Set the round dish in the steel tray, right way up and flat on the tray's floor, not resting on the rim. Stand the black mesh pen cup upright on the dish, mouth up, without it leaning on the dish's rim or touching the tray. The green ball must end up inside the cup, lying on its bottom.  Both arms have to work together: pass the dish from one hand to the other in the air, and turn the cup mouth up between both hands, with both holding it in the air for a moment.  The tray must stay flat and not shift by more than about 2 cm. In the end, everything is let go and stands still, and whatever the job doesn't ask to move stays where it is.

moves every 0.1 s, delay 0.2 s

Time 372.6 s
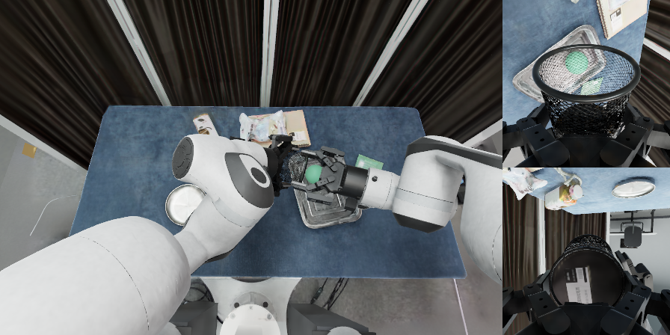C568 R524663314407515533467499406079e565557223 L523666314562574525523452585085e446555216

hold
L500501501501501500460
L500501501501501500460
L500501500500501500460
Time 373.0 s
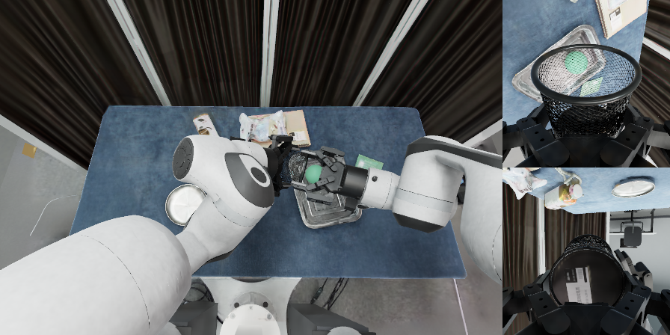C568 R524663314407515533467499406079e565557223 L524666315563574525524451584084e446555216

L500501500500501500460
L500501500500501500460
hold
hold
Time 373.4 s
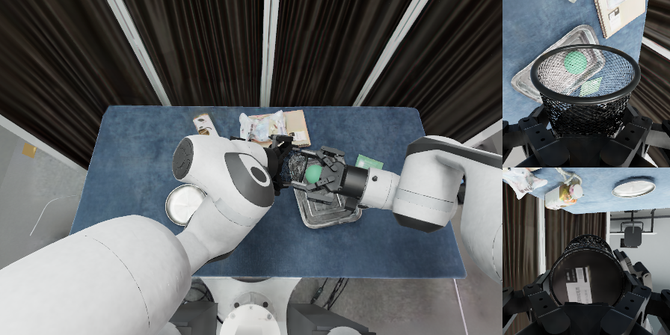C568 R524663314407515533466499406079e565557223 L524666315563574525524451584082e446555216

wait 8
L499502499
L499502499
L499502499
L499502499
L499502499
L499502499
L499502499
R499500500500499500514
R499500500500499500506
R499499500500499500506
hold
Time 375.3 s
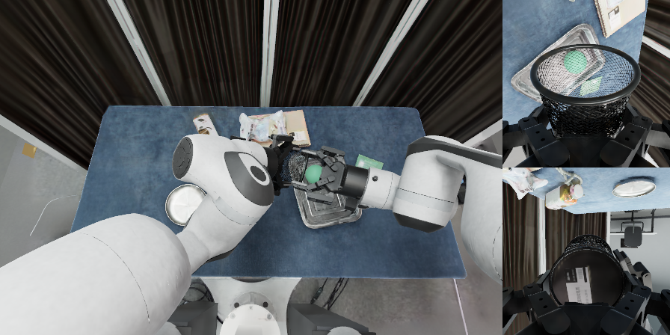C568 R524662314407514533467499406081e565557223 L524666315563573525525451584082e446555217

R503504501 L499496500
R503504501 L499496500499497500490
R503504501 L499496500499497500490
R503504501 L499496500499497500490
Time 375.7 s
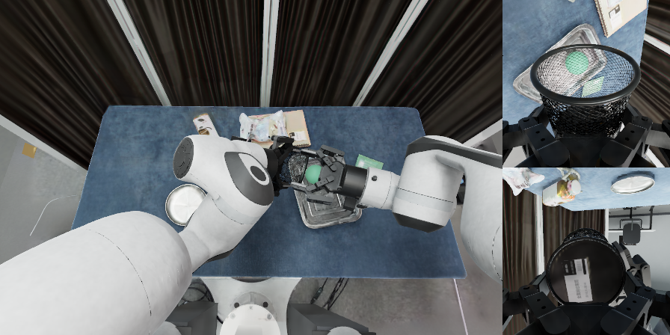C568 R523662314406513532468499405085e565557223 L524667315563574524527450583082e446556217

R503504501 L499496500
R502504501 L499496500
R502504501 L499496500
R504503499 L499496500
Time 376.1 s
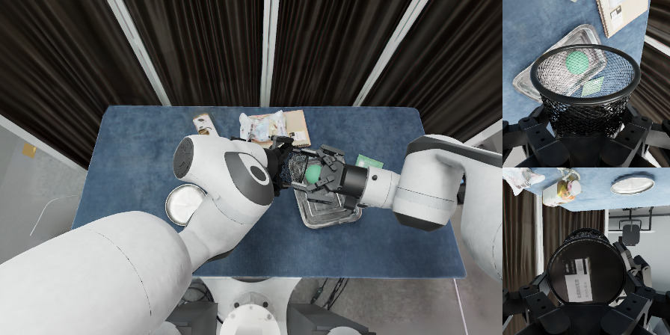C568 R523662314406513532468500405085e565557223 L524667315563574524525451584082e446556217

R506502498 L500496500
R512500495 L500496499
R518498493 L500497499
R524497492 L498499500503502501490
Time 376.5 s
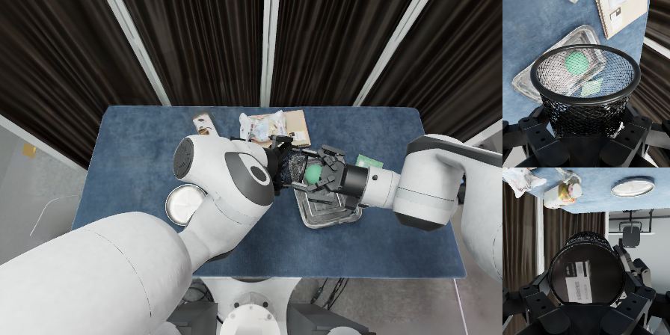C568 R524662314406515532468500405085e565557223 L524667315563574525524451584082e446555217

R526495491 L495501500505504502490
R524497493499501500500 L491503501510508503490
R522501495498501499500 L487504502515512504490
R519508499497502496500 L484504503519515505490
